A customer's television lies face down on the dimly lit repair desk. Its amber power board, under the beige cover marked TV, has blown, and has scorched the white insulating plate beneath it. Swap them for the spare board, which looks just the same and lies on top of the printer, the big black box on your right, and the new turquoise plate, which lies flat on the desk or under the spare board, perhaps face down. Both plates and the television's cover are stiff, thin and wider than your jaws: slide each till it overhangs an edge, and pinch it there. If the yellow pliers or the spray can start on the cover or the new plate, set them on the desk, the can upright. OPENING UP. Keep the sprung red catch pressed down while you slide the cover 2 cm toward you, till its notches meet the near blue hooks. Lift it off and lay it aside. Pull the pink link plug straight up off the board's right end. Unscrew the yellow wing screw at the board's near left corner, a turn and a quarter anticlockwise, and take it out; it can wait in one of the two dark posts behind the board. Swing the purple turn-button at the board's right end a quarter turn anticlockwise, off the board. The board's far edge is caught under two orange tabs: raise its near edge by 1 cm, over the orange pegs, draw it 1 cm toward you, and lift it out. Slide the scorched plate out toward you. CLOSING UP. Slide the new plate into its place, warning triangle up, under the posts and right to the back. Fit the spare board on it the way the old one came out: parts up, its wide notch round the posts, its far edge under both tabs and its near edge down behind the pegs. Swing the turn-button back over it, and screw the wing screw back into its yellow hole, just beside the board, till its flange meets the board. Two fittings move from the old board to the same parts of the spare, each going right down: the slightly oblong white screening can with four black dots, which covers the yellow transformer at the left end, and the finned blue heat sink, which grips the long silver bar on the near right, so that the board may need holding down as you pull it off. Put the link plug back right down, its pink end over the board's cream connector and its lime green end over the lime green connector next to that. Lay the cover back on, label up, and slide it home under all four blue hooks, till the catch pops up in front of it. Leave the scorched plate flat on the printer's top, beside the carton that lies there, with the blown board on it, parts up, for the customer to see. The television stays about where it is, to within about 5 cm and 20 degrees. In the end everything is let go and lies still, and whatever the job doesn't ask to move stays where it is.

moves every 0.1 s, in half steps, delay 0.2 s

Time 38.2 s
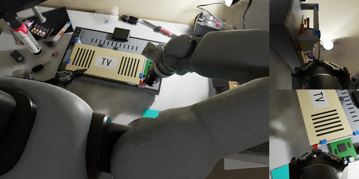C567 R507693342470594516547500588000e582561286 L448692357589501546500400501003e331643263

R500502500
hold
R504486499 L500498500
R508468498 L502496500
R510460500 L502484500
R508458500e490456480 L500476500
R508458500e486450484 L498458502
R512458499 L500446502
R508468498 L502462502
